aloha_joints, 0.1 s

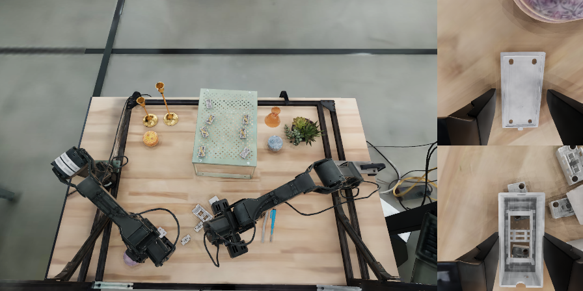R joints 23 132 103 -46 0 1, -195 3 34, -10 26 -96, 93 38 0, 35. L joints -46 106 60 -46 0 83, -214 248 13, 2 1 -100, 62 79 2, 45. Camera -310 10 1022, 42 1 -91, 1 -100 -1
[-0.798, 1.857, 1.055, -0.801, 0.007, 1.444, 0.56, 0.406, 2.299, 1.790, -0.797, -0.003, 0.010, 0.44]

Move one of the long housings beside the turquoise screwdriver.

[-0.797, 1.854, 1.051, -0.796, 0.009, 1.444, 0.61, 0.406, 2.298, 1.790, -0.799, -0.003, 0.010, 0.00]
